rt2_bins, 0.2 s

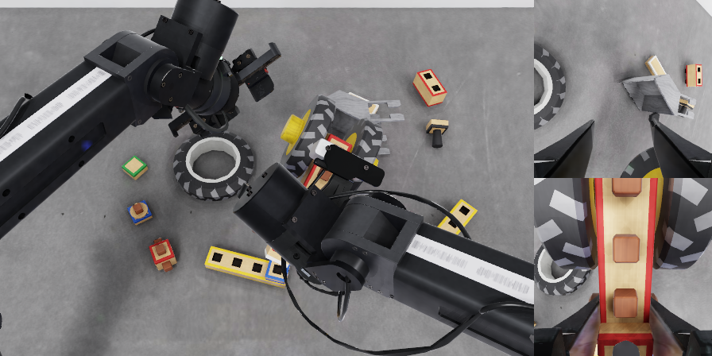R 279 -46 175, 66 2 -75, -32 -90 -31, 31. L 423 28 210, 50 -39 -77, 25 -79 56, 44. Camera -3 2 716, 51 0 -86, 1 -100 1

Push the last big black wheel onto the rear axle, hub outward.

0 123 122 128 118 149 140 255 128 128 128 128 128 128 123
